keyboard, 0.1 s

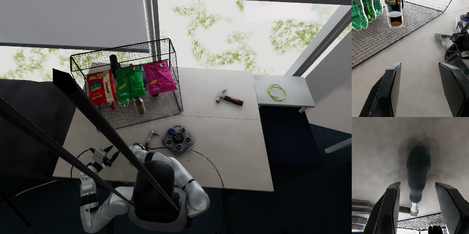R -155 967 332, 14 90 42, -93 -2 35, 38. L -289 884 296, 52 25 82, 84 1 -54, 40. Camera 986, 2 88 48, 100 -2 0

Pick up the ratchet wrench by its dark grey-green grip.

R> x7
